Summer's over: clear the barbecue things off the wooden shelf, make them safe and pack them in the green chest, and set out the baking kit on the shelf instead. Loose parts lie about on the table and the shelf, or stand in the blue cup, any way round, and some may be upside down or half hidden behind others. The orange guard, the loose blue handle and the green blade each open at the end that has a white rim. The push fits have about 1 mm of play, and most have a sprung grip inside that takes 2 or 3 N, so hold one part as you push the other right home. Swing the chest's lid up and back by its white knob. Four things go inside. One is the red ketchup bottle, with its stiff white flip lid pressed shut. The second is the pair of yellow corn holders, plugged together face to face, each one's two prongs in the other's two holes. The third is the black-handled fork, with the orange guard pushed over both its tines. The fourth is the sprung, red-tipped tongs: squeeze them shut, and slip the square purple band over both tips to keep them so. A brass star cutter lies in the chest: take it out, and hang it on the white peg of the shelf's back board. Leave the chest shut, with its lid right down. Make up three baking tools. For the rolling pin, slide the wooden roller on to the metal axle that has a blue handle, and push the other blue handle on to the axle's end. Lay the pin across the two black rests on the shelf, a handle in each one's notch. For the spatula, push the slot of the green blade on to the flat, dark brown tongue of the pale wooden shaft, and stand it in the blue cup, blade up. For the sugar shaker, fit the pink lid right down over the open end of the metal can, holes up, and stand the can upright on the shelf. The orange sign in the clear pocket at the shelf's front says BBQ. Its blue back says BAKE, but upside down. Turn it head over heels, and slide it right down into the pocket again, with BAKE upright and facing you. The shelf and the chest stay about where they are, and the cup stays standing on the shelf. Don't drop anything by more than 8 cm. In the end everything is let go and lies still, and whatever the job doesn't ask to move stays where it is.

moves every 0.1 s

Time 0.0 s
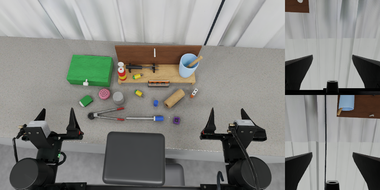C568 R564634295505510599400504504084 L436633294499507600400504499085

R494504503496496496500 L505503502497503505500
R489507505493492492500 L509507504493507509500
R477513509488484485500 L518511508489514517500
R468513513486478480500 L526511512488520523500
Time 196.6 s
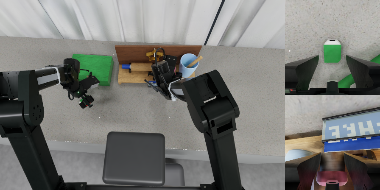C568 R530694359519570569403500526046 L431700326500600500434500575059

R501501500499500501514
R501501500499500501511
R501501500500500500507
R500496502
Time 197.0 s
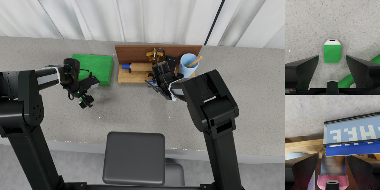C568 R530695358518571568403500526055 L431700326500600500434500575059

R500496502
R501498501
R501498501
R501498501
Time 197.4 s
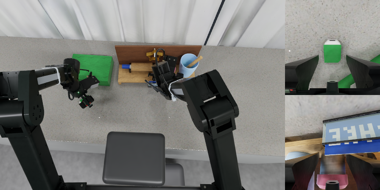C568 R530695359518571568403500526055 L431700326500600500434500575059

hold
hold
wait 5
R498495496
R497491492
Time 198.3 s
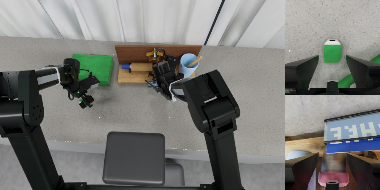C568 R531693358519570569404500526055 L431700326500600500434500575059

R494484484
R492479477
R491477475498501501500
R493477475
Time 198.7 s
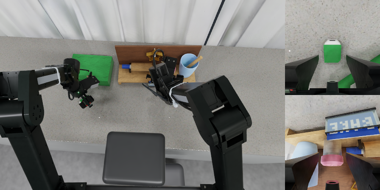C568 R528684350518570569403500526055 L431700326500600500434500575059

R506477479494503505492
R518475484490505508492
R532472489485509515485
R539470489482511520488
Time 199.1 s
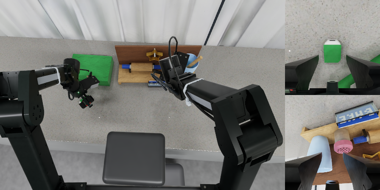C568 R537673346515580558407492535041 L431700326500600500434500575059

R542468494481513524489
R541469497481514526494
R536476506483514526500
R533481514484513525500
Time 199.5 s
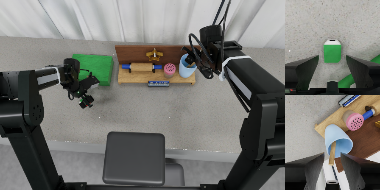C568 R554660350498592540421474556033 L431700326500600500434500575059

R522494519488510519500
R513501520491507514500
R502503513494503508500
R497503505496501505500
